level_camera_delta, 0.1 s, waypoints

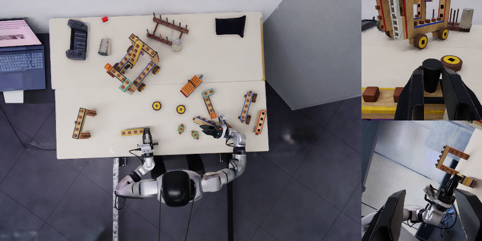R 114 1341 18, -95 -24 18, -15 90 41, 51. L -181 1422 5, -9 0 100, 100 -1 9, 17. Camera 1505, 0 100 5, 100 0 0

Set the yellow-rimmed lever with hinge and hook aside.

R500500500501501500501 L497499503500500502483
